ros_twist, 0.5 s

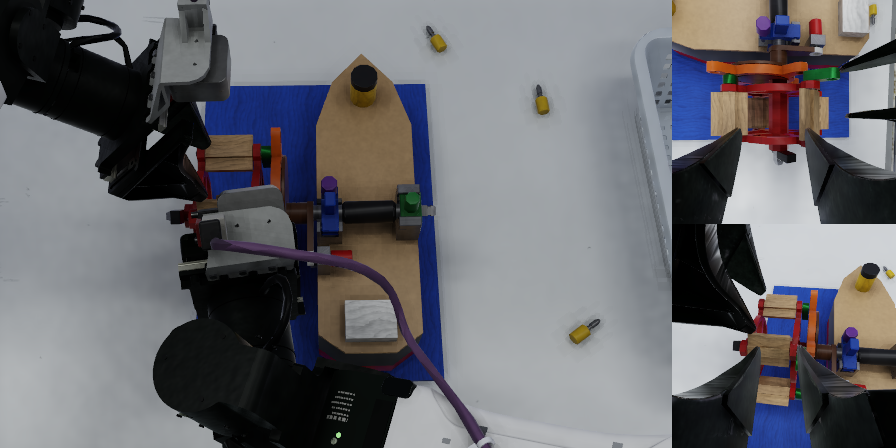R 262 84 209, 97 19 -16, 18 -98 -5, 30. L 323 121 194, -3 -78 -63, -99 -4 10, 49. Camera 4 4 860, 37 0 -93, 2 -100 1

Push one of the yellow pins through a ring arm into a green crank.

right_twist: {linear: {x: -0.048, y: -0.031, z: -0.012}, angular: {x: -0.16, y: 0.24, z: 0.64}}
right_gripper: {position: 0.030}
left_twist: {linear: {x: 0.000, y: 0.000, z: 0.000}, angular: {x: 0.00, y: 0.00, z: 0.00}}
left_gripper: {position: 0.050}
